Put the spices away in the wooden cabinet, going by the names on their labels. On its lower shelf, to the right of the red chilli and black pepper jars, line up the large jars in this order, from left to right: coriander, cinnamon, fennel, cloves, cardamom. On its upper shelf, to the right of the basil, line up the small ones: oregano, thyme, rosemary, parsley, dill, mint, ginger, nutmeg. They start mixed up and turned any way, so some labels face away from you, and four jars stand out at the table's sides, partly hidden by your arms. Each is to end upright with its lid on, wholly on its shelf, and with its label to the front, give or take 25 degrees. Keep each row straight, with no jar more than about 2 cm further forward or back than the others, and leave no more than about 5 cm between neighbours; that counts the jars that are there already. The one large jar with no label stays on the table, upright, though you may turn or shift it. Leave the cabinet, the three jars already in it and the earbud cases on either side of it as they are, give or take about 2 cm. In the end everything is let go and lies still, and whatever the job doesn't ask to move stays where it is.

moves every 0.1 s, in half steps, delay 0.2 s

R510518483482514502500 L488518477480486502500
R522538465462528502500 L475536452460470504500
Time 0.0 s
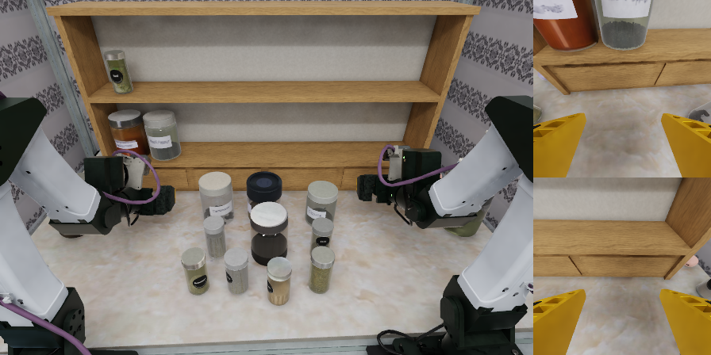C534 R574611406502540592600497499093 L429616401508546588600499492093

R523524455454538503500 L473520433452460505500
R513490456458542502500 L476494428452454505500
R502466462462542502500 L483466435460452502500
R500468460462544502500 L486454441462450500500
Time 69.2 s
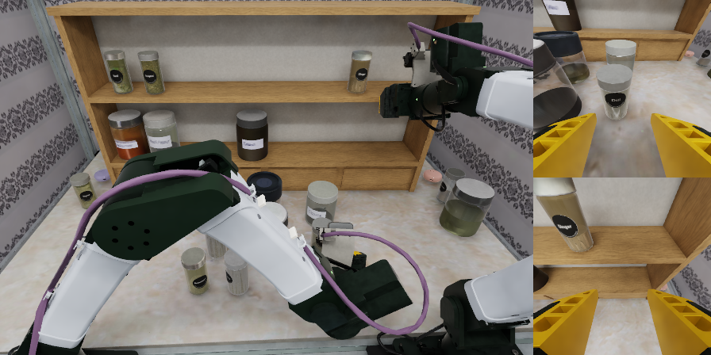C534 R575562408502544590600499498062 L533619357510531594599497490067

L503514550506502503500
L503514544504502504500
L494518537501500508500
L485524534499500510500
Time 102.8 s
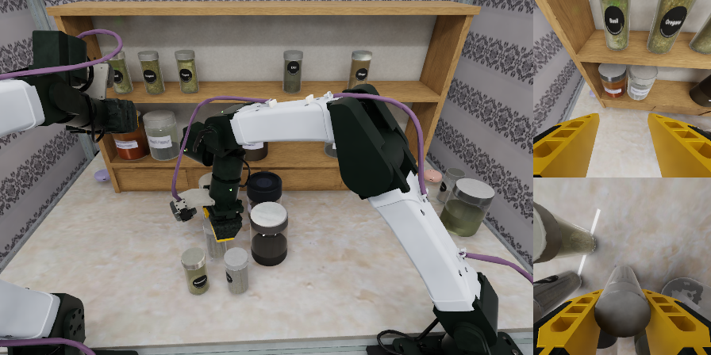C534 R474618366478597489457501590042 L421567399491551585599501510060

R513412491497502494490 L502504484
R508398497 L502502484
R500420502502502502490 L502502484
R495448507502502504490 L502502484
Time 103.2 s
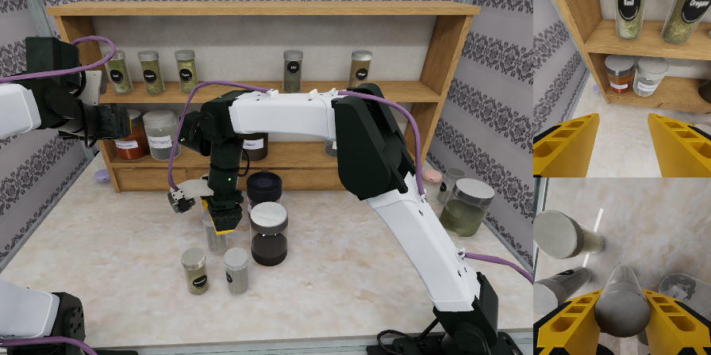C534 R474610365480597488457503590042 L417570398489554583599501513060

R504480500 L501502488
R506486499 L499502494
R504486500 L498504498
R504484500
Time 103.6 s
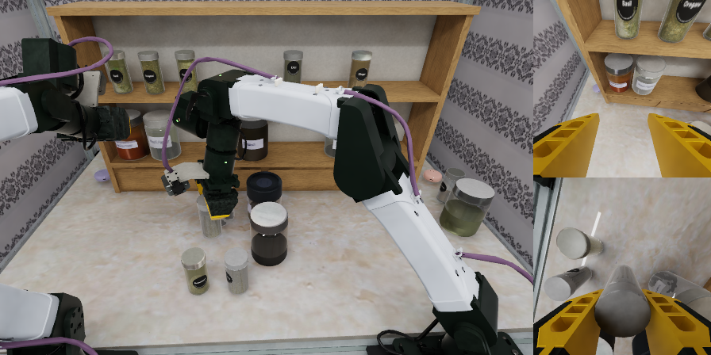C534 R472603367478597489457500590042 L417570396490553584599501512060

R502484502
R502484502
R502486502
R502492500
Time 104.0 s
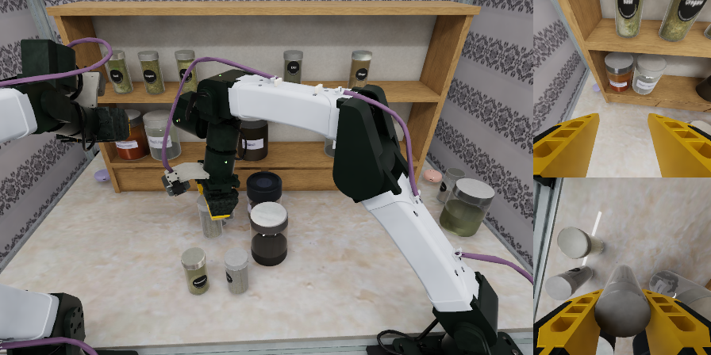C534 R473603366478597489457501590042 L417570396490554584599500512060

R502496500
R502496502
R500496502
hold
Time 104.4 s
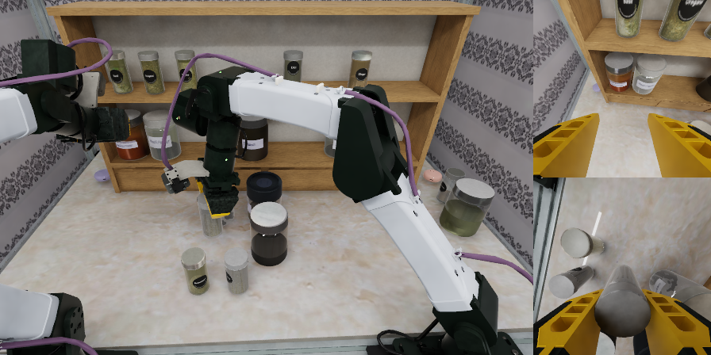C534 R473602366478597489457501590042 L417570396490554584599500512060

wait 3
R516468498500522500490
R533436492500544500490
R554408498502562504490
R575380502505572510490
R585374519510576515490
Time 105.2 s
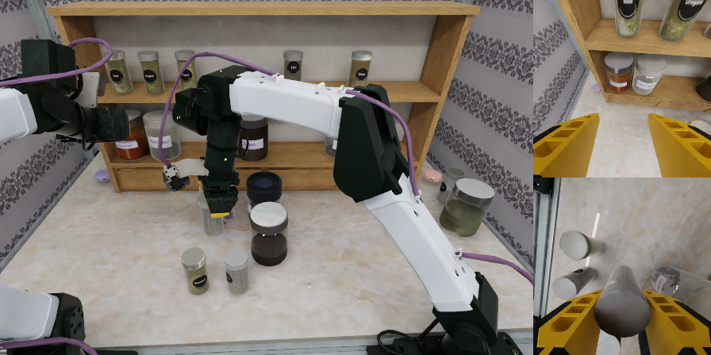C534 R474601366480597490468503595042 L417570396490554584599500512060

R589388539512580519490
R598426556510586515490
R599456564507590511490
R600476568507590509490
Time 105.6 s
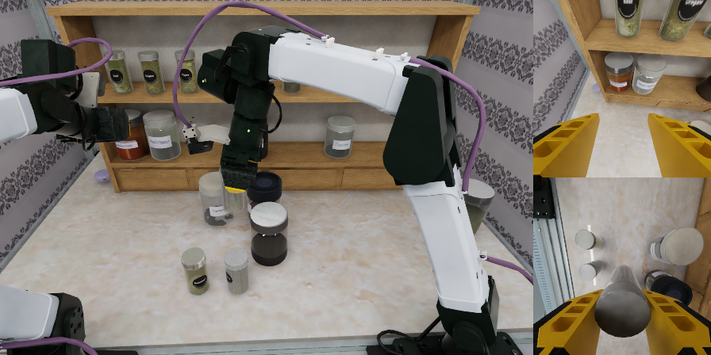C534 R487584367475597501503500600042 L417570396490554584599500512060

R598480570509588509490
R600476570511586511490
R598474572515586512490
R593486579518582514490
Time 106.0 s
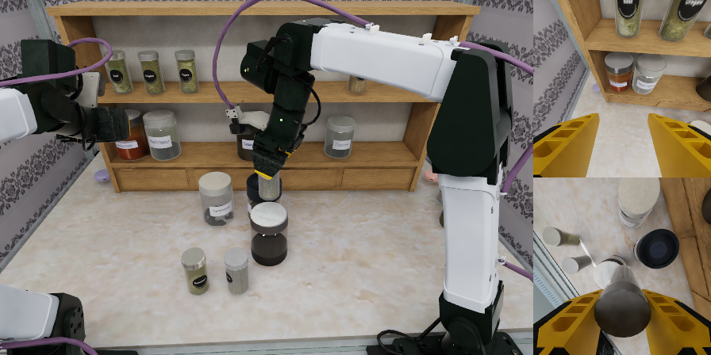C534 R505584376480597510546501589042 L417570396490554584599500512060

R586498587518578514490
R572526595517568512490
R563548600519558510490
R550562591519546508490
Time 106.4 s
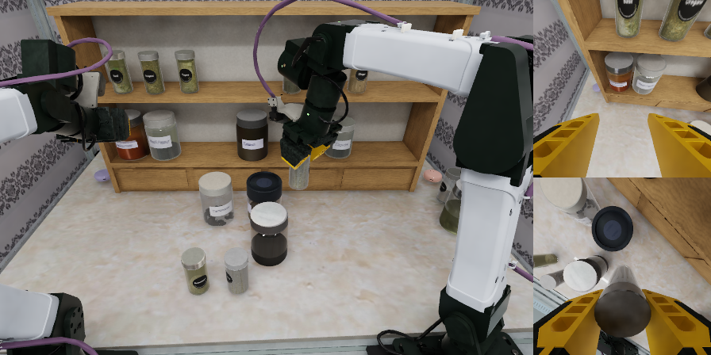C534 R520585386484597518578501563042 L417570396490554584599500512060

R540570588519536508490
R533576583517530506490
R532590577512526503490
R529586561508522499490
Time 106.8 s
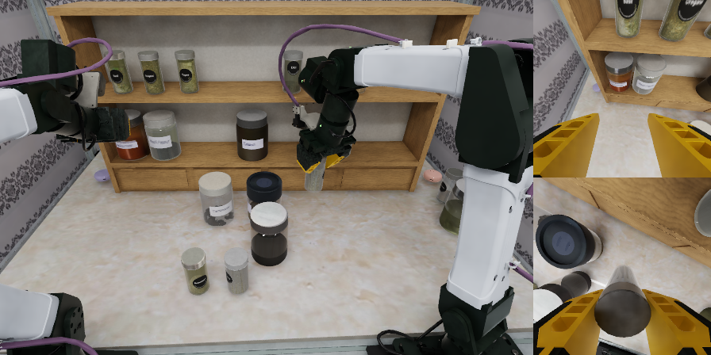C534 R530596396488596523590501543042 L417570396490554584599500512060

R527576547508516499490
R518554534510510499490
R513542529510506501490
R507540525510504499490
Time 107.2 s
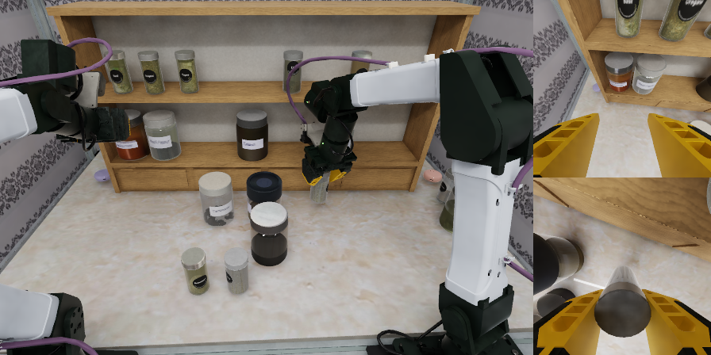C534 R534609402491597522594501534042 L417570396490554584599500512060

R506542521510504499490
R513548507504504498490
R517550494497504494490
R516538498
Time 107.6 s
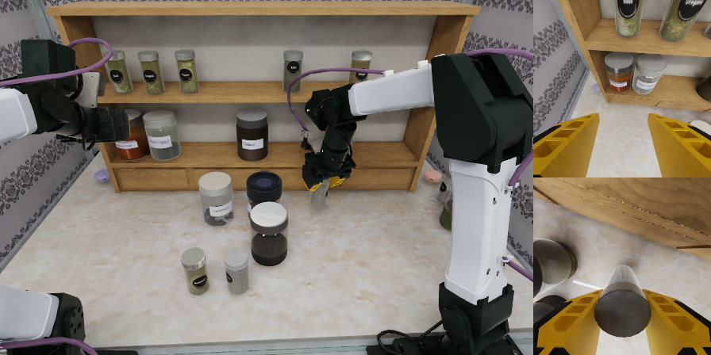C534 R535613403491597523594501533042 L417570396490554584599500512060

R513526505
R511516509506502497524
R511514509506502497524
R511514509506502497522
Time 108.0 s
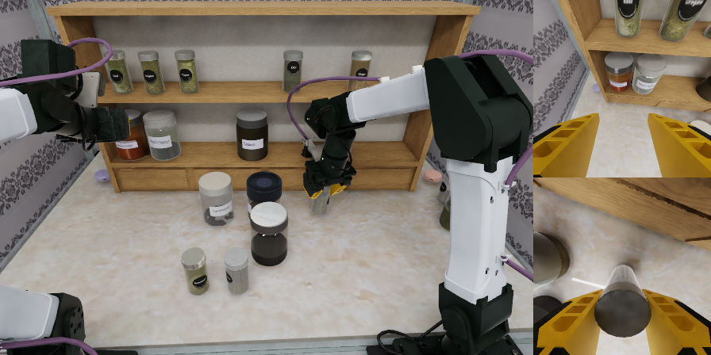C534 R536618401493598520594500533043 L417570396490554584599500512060

R511510507
R509506505
R504502504
R501474486498496498500
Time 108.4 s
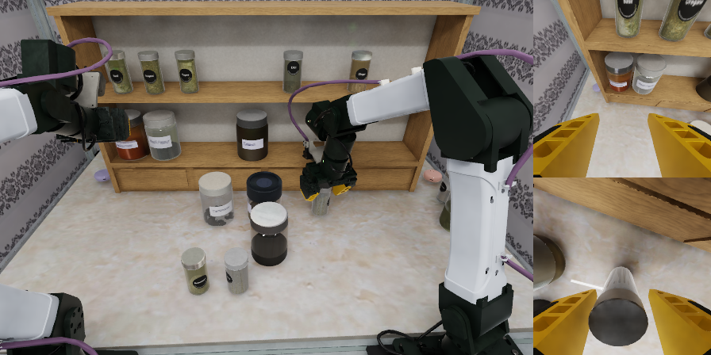C534 R536619402493597522595499532065 L417570396490554584599500512060

R497446468496494498500
R486414479509484505500
R474378497525474511500
R457346509559446528500
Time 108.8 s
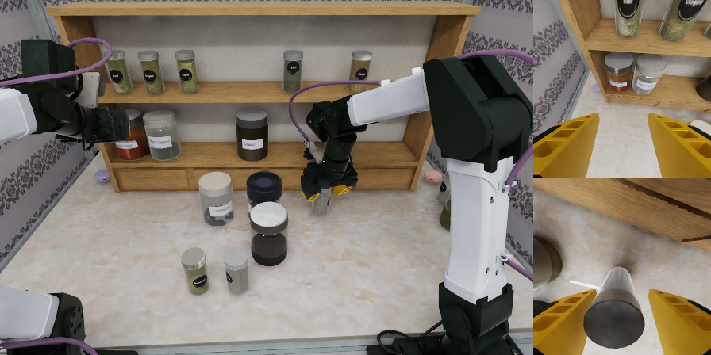C534 R538619401495598521595498532065 L417570396490554584599500512060

R442332506585418541500
R453350479598400550500
R466370459602390553500
R487430471586404551500
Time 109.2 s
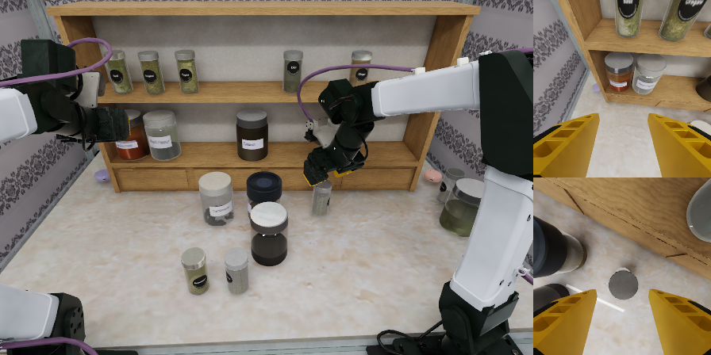C534 R536605400483591537589498546065 L417570396490554584599500512060

R492474485569416547500
R490500501553432541500
R492510503542444536500
R489508507536452532500
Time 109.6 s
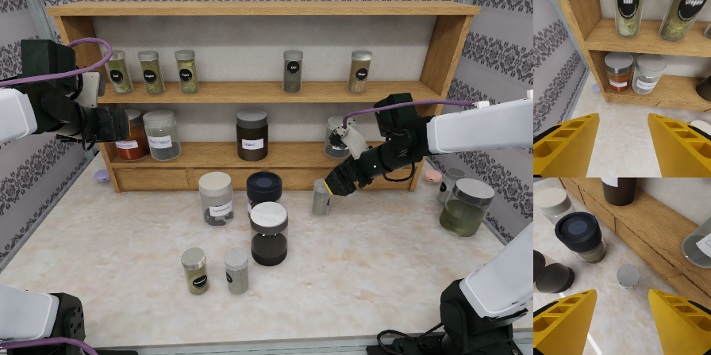C534 R540601394444566550564496576065 L417570396490554584599500512060

R487508507533456529500
R485500514535456528500
R486494516535454530500
R491502513531456531500
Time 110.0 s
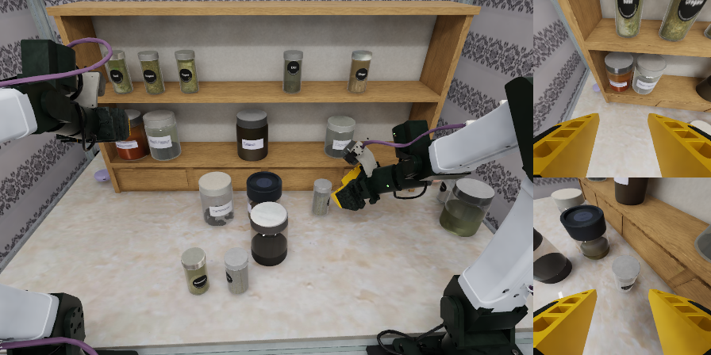C534 R543608395430555547554498584065 L417570396490554584599500512060

R493510511527456531500
R497520506513468527500
R501528506502480522500
R496506502504486516500
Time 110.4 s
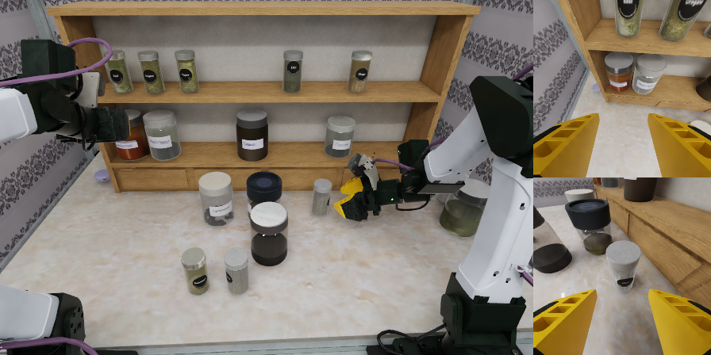C534 R545618397418543538542500591065 L417570396490554584599500512060

R492488503507486513500
R488470505513486511500
R489468507513488511500
R488472503509488511500
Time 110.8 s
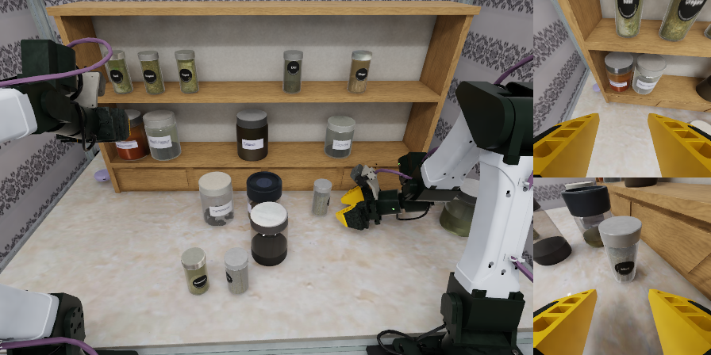C534 R546624396415541534540505592065 L417570396490554584599501512060

R488474503509490511500
R490478503507490509500
R494486499503494506500
R496492498
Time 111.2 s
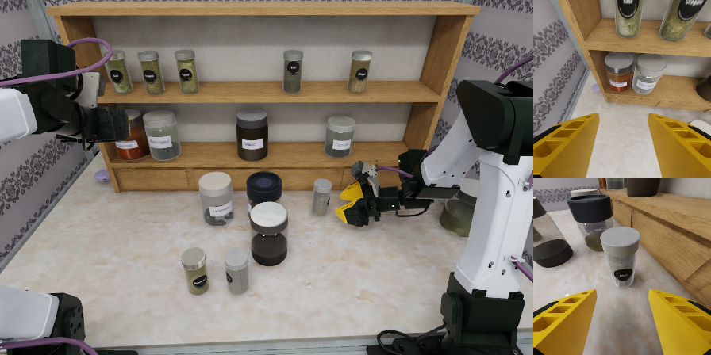C534 R545621397414538533537502593065 L417570396490554584599501512060

R497500494
R497502494
R500504496
R500504496
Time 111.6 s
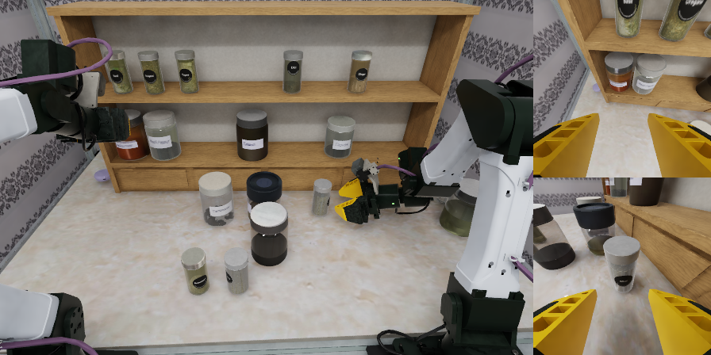C534 R545619398412535532535501594065 L417570396490554584599501512060

R500504498
hold
hold
hold
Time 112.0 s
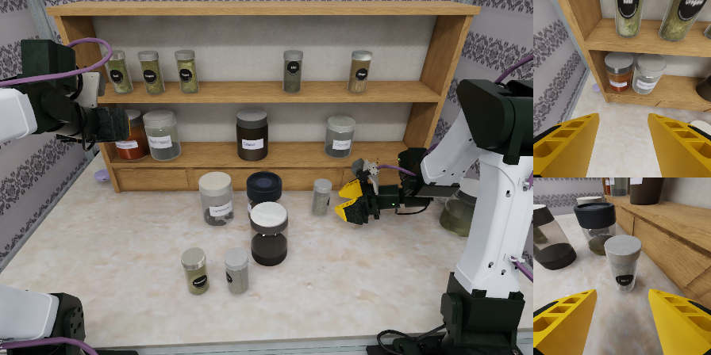C534 R545620397412535532535502594065 L417570396490554584599501512060

R496494517506504501500
R491486533514510502500
R480488536517512506500
R471494533515512506500
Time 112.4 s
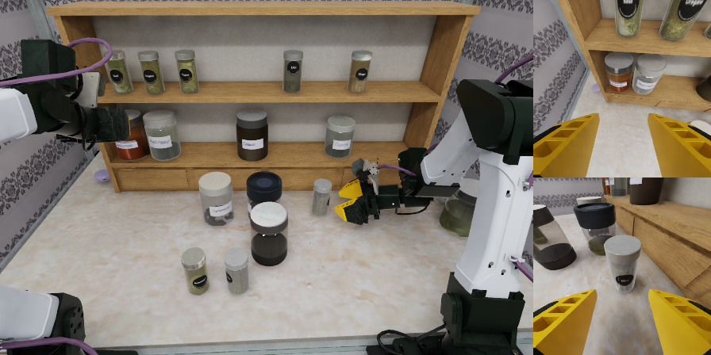C534 R545619398412535533535501594065 L417570396490554584599501512060

R458506523509510507500
R456508521507508507500
R456512521507506507500
R456514521505506506500
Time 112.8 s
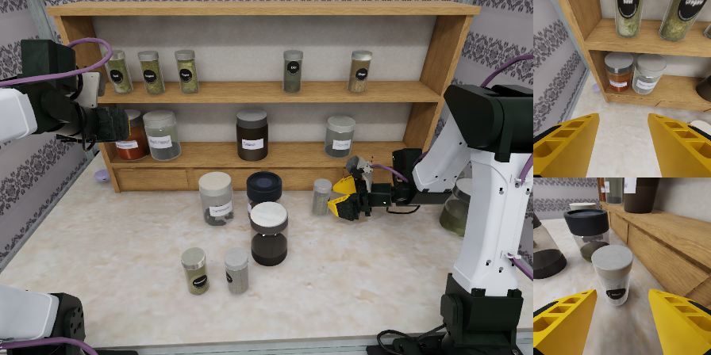C534 R540619402412530537538498593065 L417570396490554584599501512060

R461524508498504502500
R468528497494502501500
R482518500
R490510503
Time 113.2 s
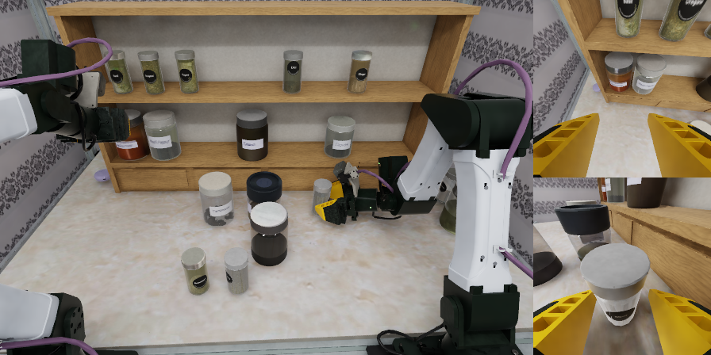C534 R533623402411528535537501593065 L417570396490554584599501512060

R497500506504506498500
R497498506504504498500
R497498506504504498460
R495498507504504500460
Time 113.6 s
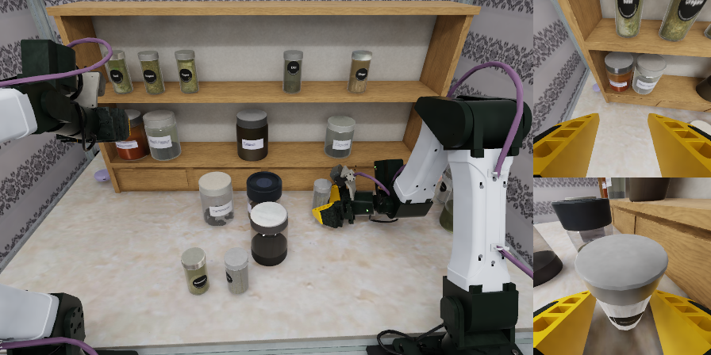C534 R532625402410529534536504593065 L417570396490554584599501512060

R496498504504504500460
R496498502504502500460
R498498500502500500460
R500498500502500500460
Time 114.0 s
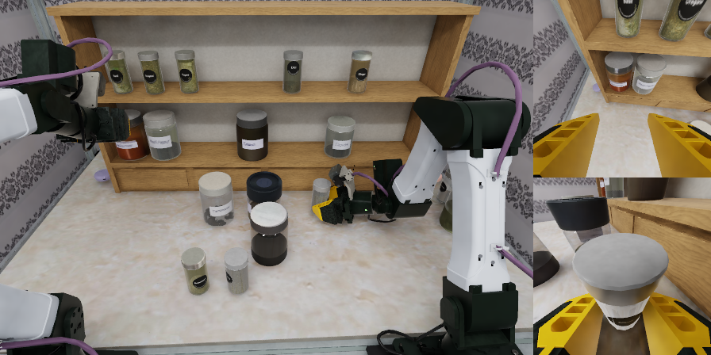C534 R532625402411530535538503593042 L417570396490554584599501512060

R510478501492508499490
R521460504482516498490
R534410520481548496490
R544364538485576496490
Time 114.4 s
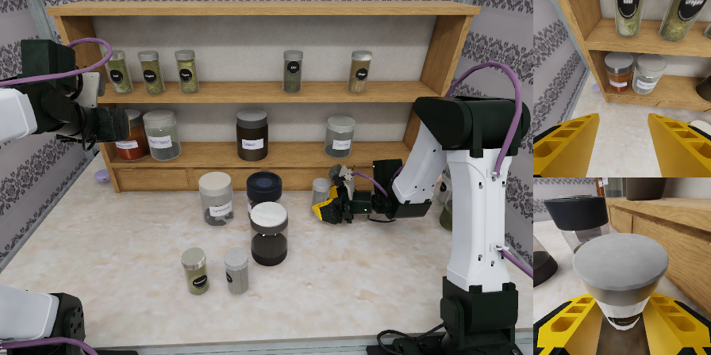C534 R532625403412530537539504592042 L417570396490554584599501512060

R548336539495594494490
R546336537499602494490
R548362519495600494490
R555386506491596493490
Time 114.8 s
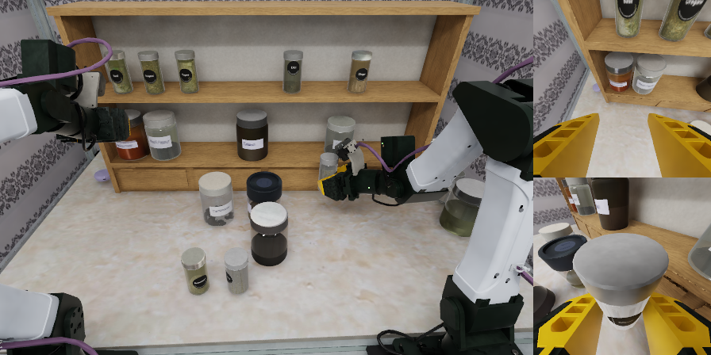C534 R536609406425534557562505578042 L417570396490554584599501512060

R561392502491594491490
R563376505497594490490
R559366508503592488490
R559368506504592485490
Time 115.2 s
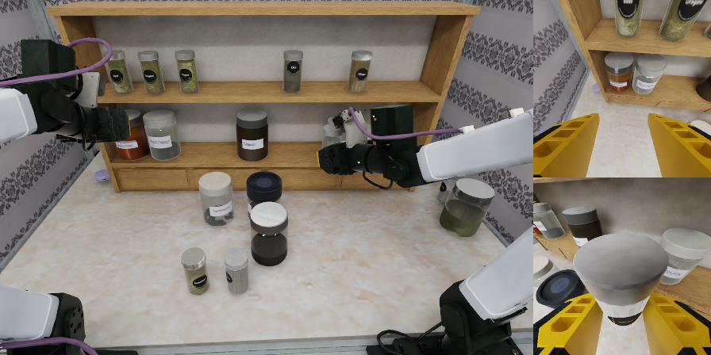C534 R537590406455537581588502548042 L417570396490554584599501512060

R556362498507590487490
R553352490509588489490
R536352496512576495490
R520360500512562497490
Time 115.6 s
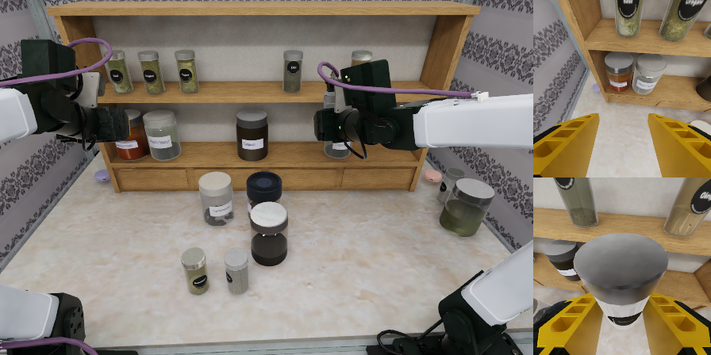C534 R537571407488537592599496514042 L417570396490554584599501512060

R508398517508540501490
R501430532508524501490
R512472541504516500490
R519494544500512496490
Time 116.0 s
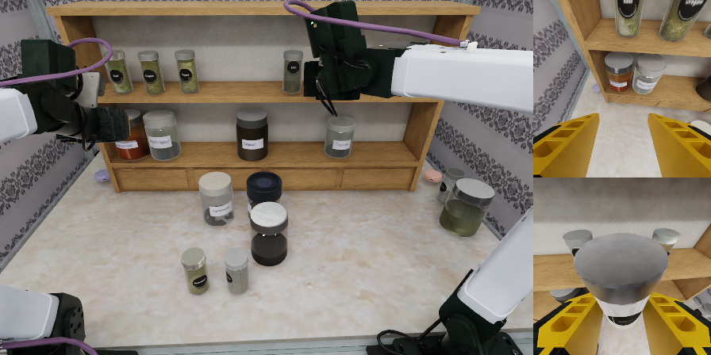C534 R533548410512530595599498488042 L417570396490554584599501512060

R527490531502510498490
R528472519506508499490
R523456508508506503490
R519454504510506503490
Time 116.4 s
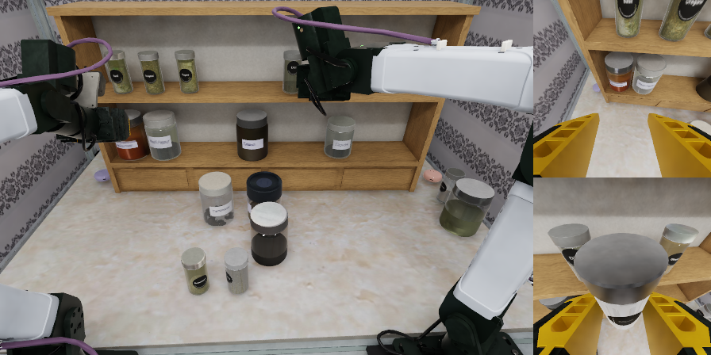C534 R532552416516533593599495485042 L417570396490554584599501512060

R519454504510506503490
R519454504510506503490
R518458502508504503490
R516468500506504501490
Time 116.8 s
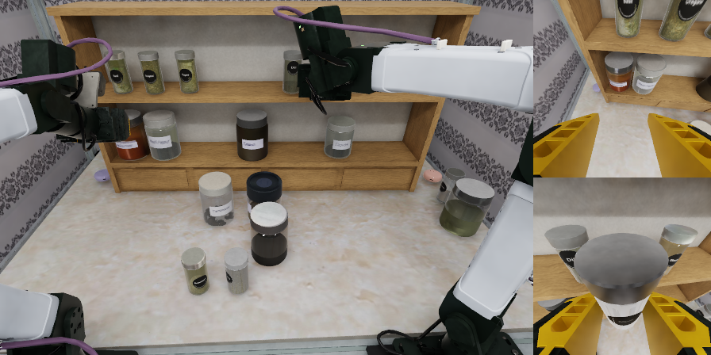C534 R532551416516533593599496485042 L417570396490554584599501512060

R512480499
R508486495
R508490495
R508490495
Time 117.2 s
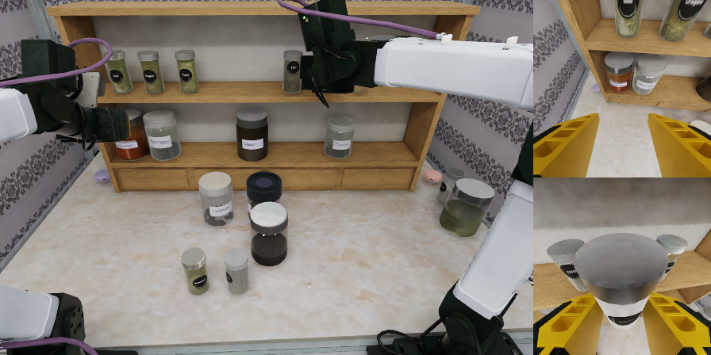C534 R534548417516531594599498484042 L417570396490554584599501512060

R506490495
R506490495
R506492495
R504494498
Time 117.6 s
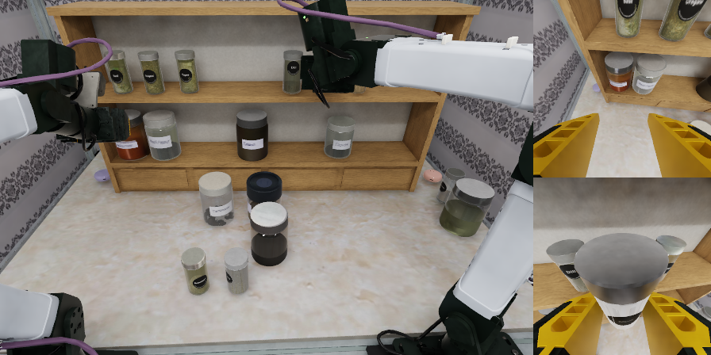C534 R534548417517530594599497483042 L417570396490554584599501512060

hold
hold
R498504500
R498504500
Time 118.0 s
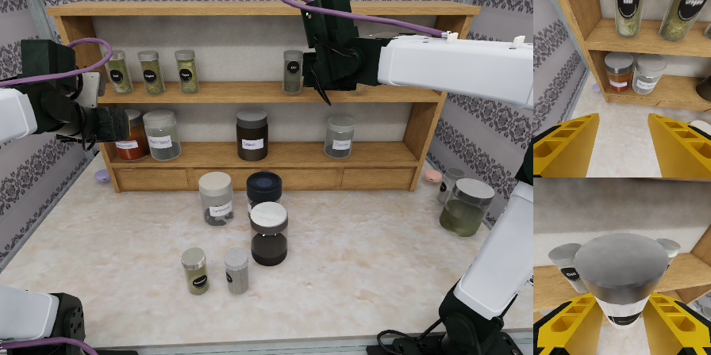C534 R535546416517529594598498483042 L417570396490554584599501512060

R498504500
R498504500
R498504500
R498504500
hold
R498504500
R499506530504498502490
R500506560507494505490
R502528576506496503490
R495556581500494502490
R482574572494492497490 L539524468486528499507
R477576565491490495490 L578546435472554499507
R480564558492490497490 L612566400458578502500
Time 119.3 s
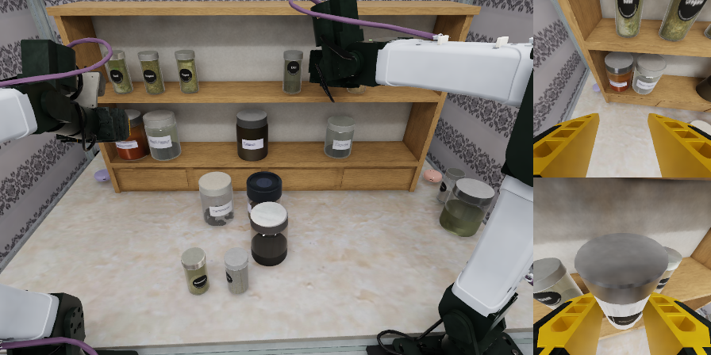C534 R539546424520526594598500479042 L417570396490554584599501512060

R482550554494492499490 L631572373454590505500
R481536548498494500490 L633578371451594509500
R479528545 L630586376449592513500
R481522530500494500490 L622584384452588519500
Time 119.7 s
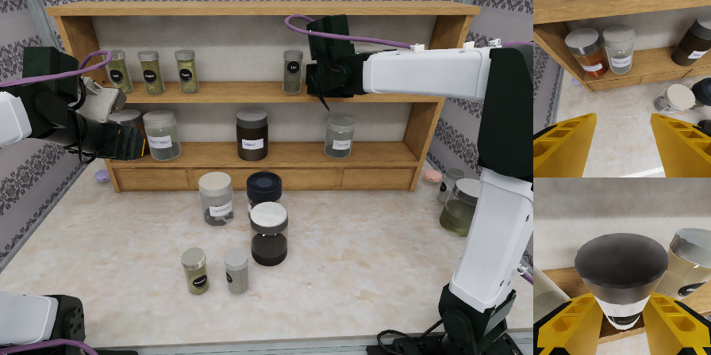C534 R539555431520531593598496480042 L428576387510564576599503485066

R484512520500494500490 L617576389456584523500
R486512516500494500490 L616570395463582528500
R486512516500494500490 L614560401467580532500
R486514516498494500490 L612558404474580535500
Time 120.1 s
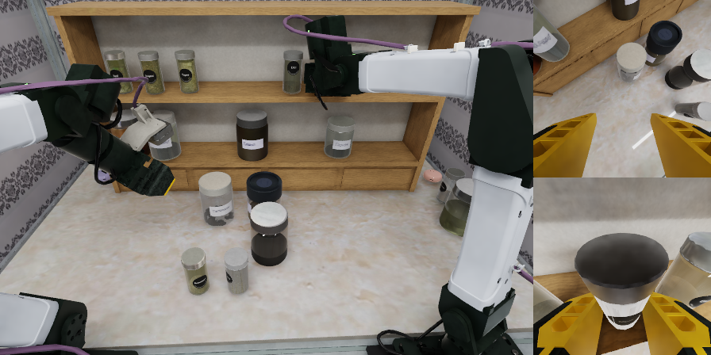C534 R539555434520529593598497480042 L451588370533581548578504438066

R486514516498494502490 L609556408478578539500
R485516514498494502515 L596548415484570536500
R487522513498494500515 L586542422487562534500
R487520513498494500513 L559536433489546525500
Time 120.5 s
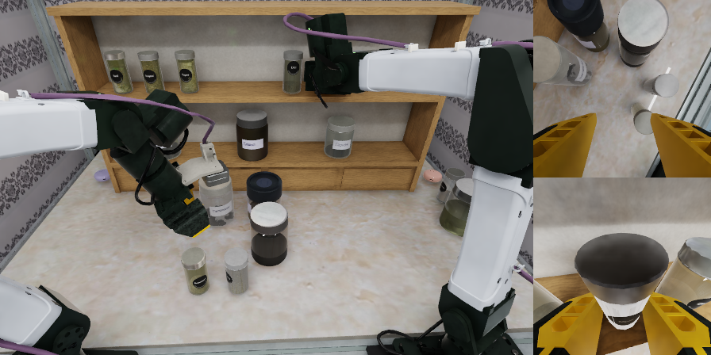C534 R539554435520529594598497480042 L472599355535592519542503409066

R489522511496496498500 L540530443488534521500
R493522507494498497500 L516514464492518515500
R494518503494498497500 L502502482493510511500
R496516500494498499500 L495492488497504506500
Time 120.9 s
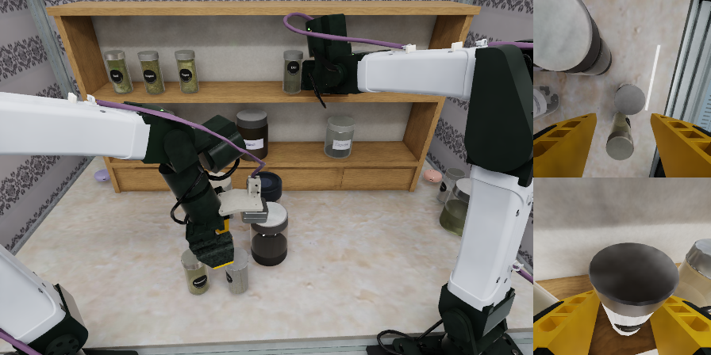C534 R538554436518528594598499482056 L483606346528596506518502402066

R496520500494498497500 L493492489497504506500
R498522500494498497500 L493494487495504507500
R498522500494498497500 L493494487495504507500
R498520500494498497500 L493494489497502506500
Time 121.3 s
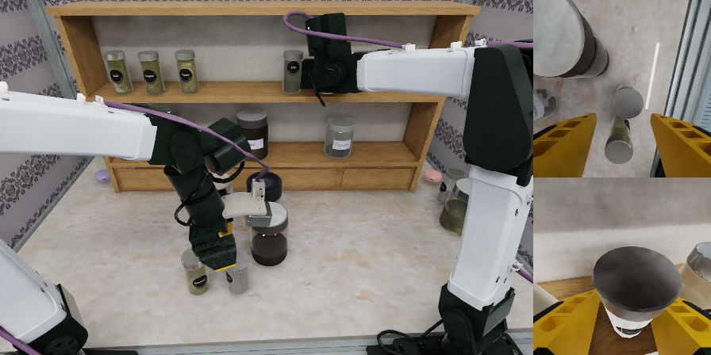C534 R537554436518527595598499482056 L485607345527596505515501401066

R498518498494498497500 L493500489497502506500
R500516498496500496500 L493502491496502504500
R500514498 L496502496
R500512498
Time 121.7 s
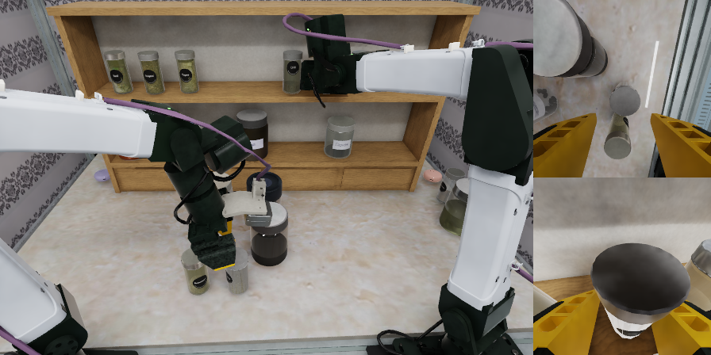C534 R537554437518528594598499482056 L484606344525597505514501401066

R500512498
R498512498
R498512498
R500510498
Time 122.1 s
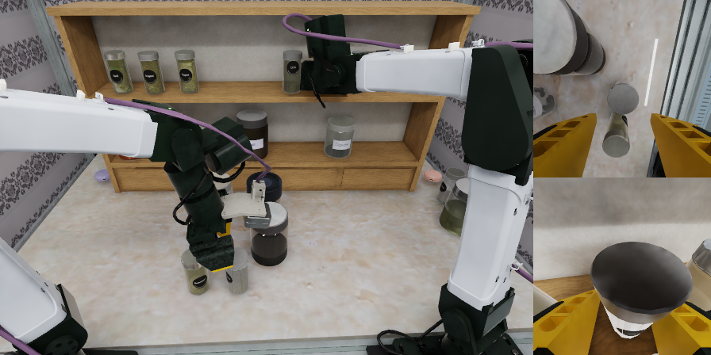C534 R537555437518528594598499482056 L484606344524597503513500401066

R500506496
R500504498
hold
hold
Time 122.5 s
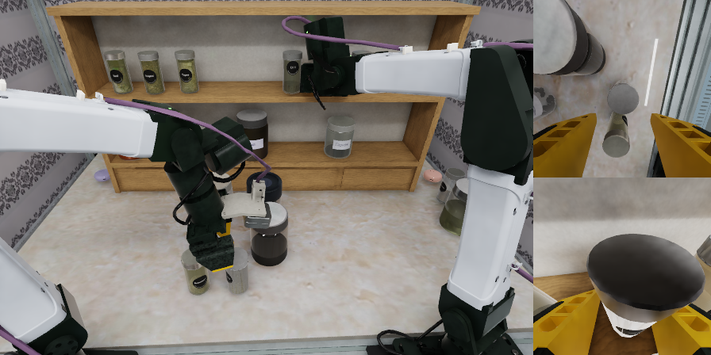C534 R537556436518529594598497482056 L484606344524597503513500401066

hold
R501488486 L526516515505498491500
R505476471502502502500 L547532529512498485500
R506468463 L547558527510498485500
R507454453507504505500 L538578516507498489500
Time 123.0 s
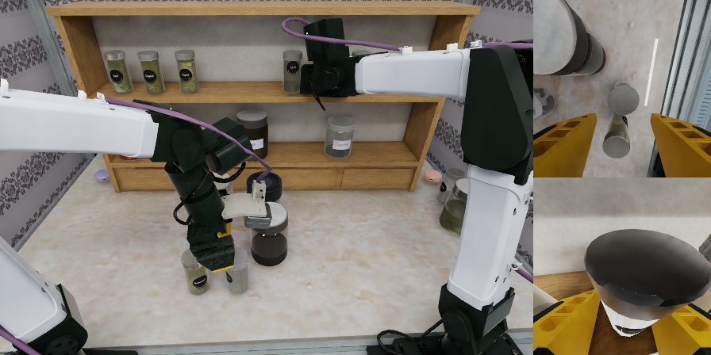C534 R537557436518530594598497482056 L485607344525597504513501401066

R510444441509506505500 L510580495498498500500
R513438432509508505500 L492570481493498509500
R511434416509506507500 L490544485495496507500
R508432405507504509500 L493528489
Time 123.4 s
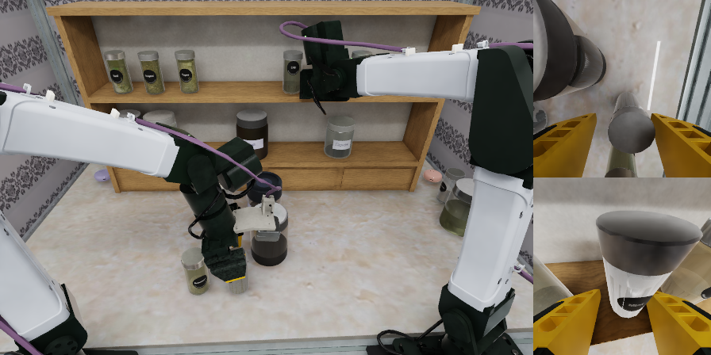C534 R536558432518532593598494484056 L488617346526597504512501401066

R526450409503498512500 L495518492498496500460
R548466420499496514500 L495516494500496500460
R576492438495498513500 L495518492498496500460
R589506452493500513500 L495518492498496500460
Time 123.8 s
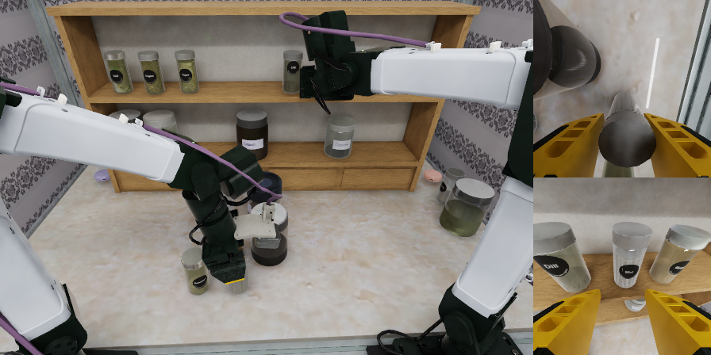C534 R536554420514533593599494487056 L488619345524597503512500401045

R587512471495506511500 L493516493498496502460
R574512480497510506500 L493516491498498502460
R541496488501506506500 L482492484497498506490
R521484490505504508500 L473468477493498509490
